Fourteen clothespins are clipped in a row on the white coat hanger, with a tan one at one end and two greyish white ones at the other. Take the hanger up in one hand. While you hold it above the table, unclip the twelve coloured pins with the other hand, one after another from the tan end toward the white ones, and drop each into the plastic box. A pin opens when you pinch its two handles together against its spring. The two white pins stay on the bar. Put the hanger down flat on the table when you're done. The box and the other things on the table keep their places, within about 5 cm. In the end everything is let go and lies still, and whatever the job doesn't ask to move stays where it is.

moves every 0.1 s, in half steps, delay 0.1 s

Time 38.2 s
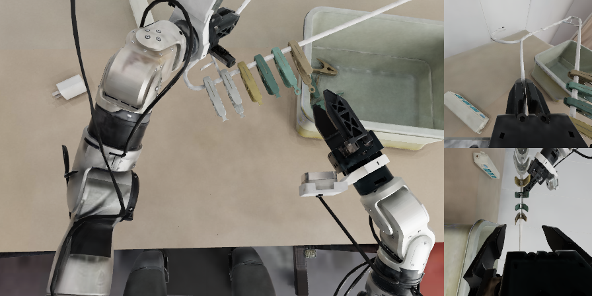C576 R540620299452503588487401496064e565644223 L512621333560547565576492435006e470608265

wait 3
R493502514
R487502530
R481500550
R478500558
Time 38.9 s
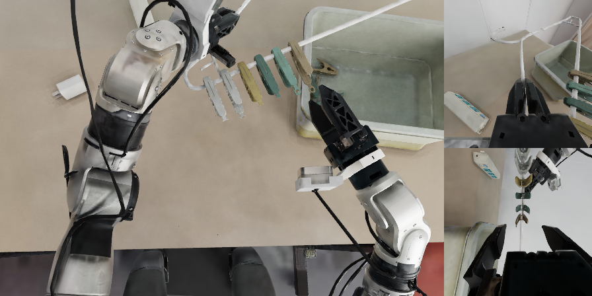C576 R539621302452503588487401496064e564643225 L512621333560547565576492435006e470608265

R481502550500502500485
R486504539500502500485
R493502522500500500460
R498498511500500500460
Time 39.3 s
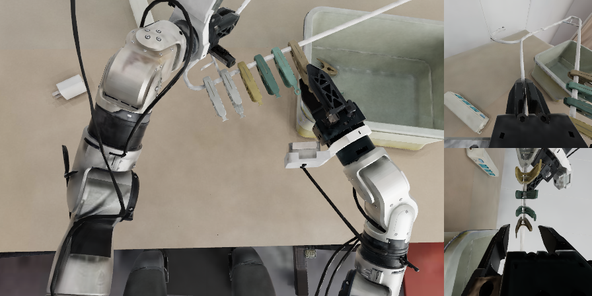C576 R535621309453503588487401497044e562642231 L512621333560547565576492435006e470608265

R498496503500500500471
R499494502501500498488
R499494502503500499493
R499492502503498499495
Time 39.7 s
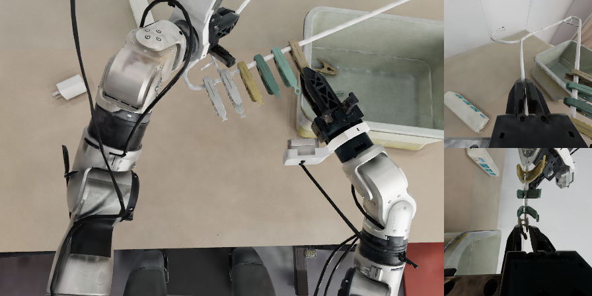C576 R535622310453504588487401497014e562642232 L512621333560547565576493435006e470608265

R499494502503500499495
R500494500502500501495
R507498483502500501504
R514498464
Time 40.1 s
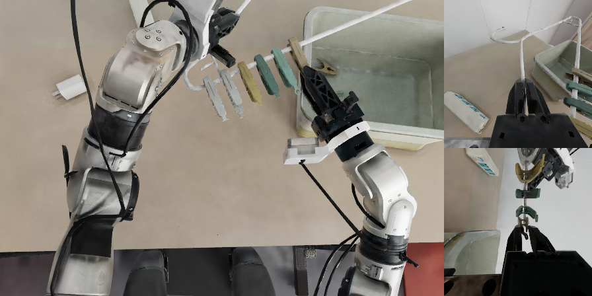C576 R535621310453504588486401497013e562641231 L512621333560547565576492435006e470608265

R539494449
R558488442
R582478478
R594472515
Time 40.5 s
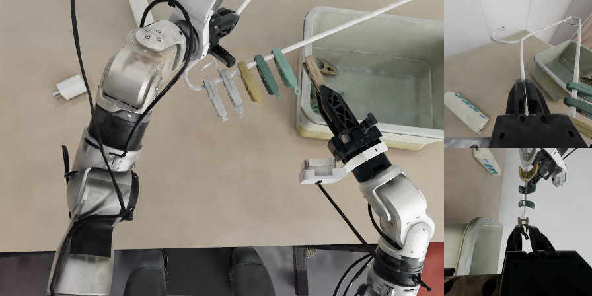C576 R542621302453504588485401497013e566641226 L512621333560547565576492435006e470608265

R594474536
R586484533498500506500
R553496518497500505532
R526506505495500504532
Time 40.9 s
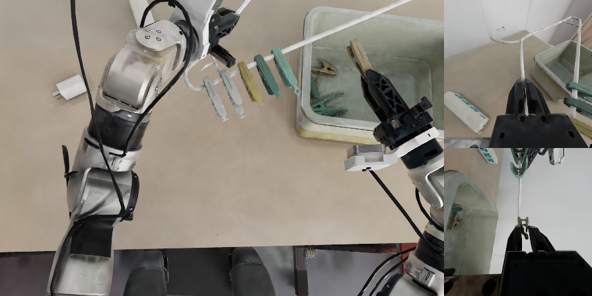C576 R557616308453503588486401495018e572632230 L512621333560547565576492435006e470608265

R506508499497500501520
R506502499
R506502499
R506500499
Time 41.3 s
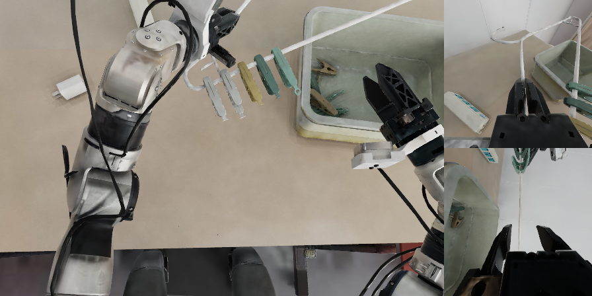C576 R558617308452504588486401497044e573630230 L512621333560547565576492435006e470608265

hold
R468506483500500500520
R431514466500500500520
R400510452503500502512
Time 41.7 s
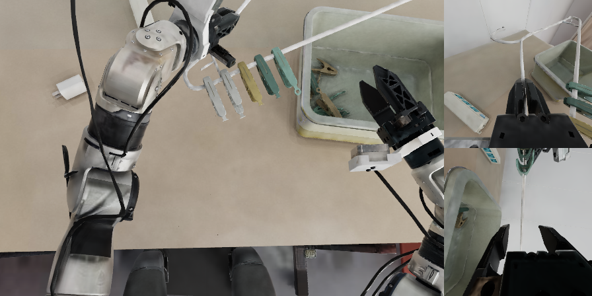C576 R553621305452506588486401499062e571634228 L512621333560547565576492435006e470608265

R392500449506500502500
R405500455
R418504464
R451504479
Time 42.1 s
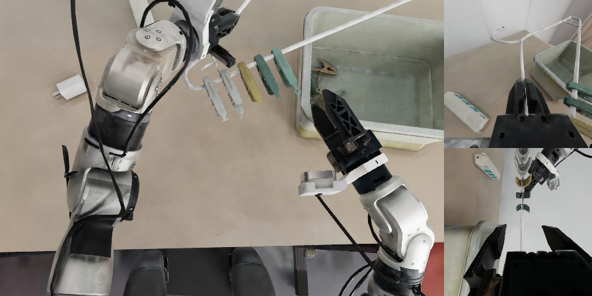C576 R538621298452503588488401497063e565643222 L512621333560547565576492435006e470608265

R478504490
R494506498
R497508501
R497506501
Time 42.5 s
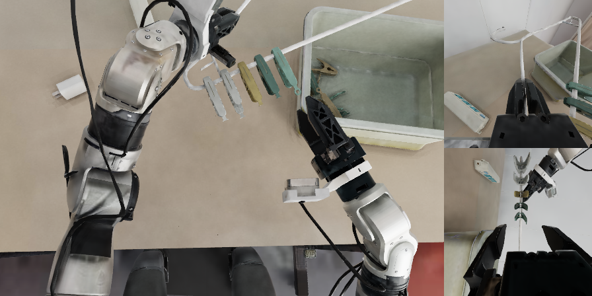C576 R534621297452502588487401495063e563645221 L512621333560547565576492435006e470608265

R498506499
R498504499
hold
hold
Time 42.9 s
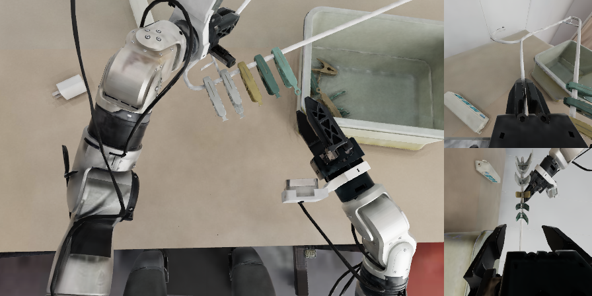C576 R534621296453503588487401496063e563645221 L512621333560547565576492435006e470608265

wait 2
R494502516
R488502528
R482502548
R478502555
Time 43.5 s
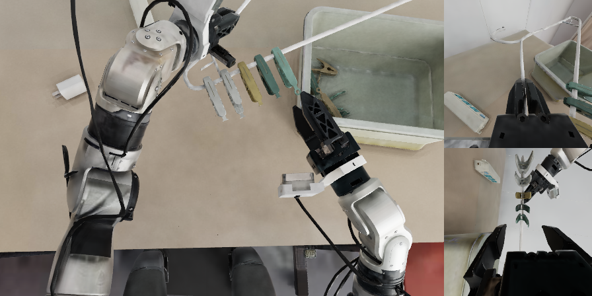C576 R533621299452503588487401496063e562645223 L512621333560547565576492435006e470608265

R482502548500502500485
R487504537498502499485
R494502520500502500460
R496498509500500500460
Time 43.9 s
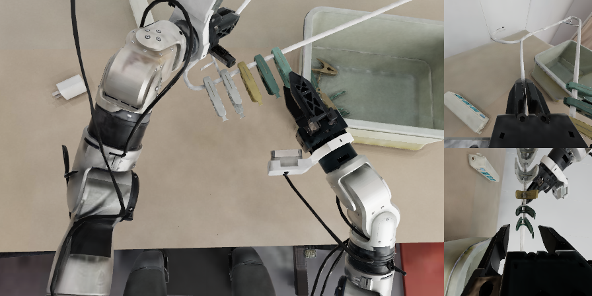C576 R529622307453504588486401497044e560644229 L512621333560547565576492435006e470608265

R498496503502500501471
R501496503502500501488
R501496503502500501493
R501494503502500501495
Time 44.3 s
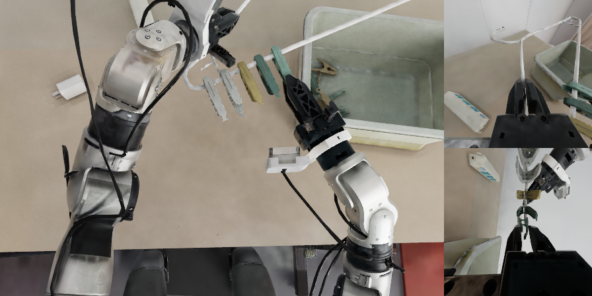C576 R529622307453504588486401497013e560644230 L512621333560547565576493435006e470608265

R499494502
R500496500
R507498483500500500504
R516500465
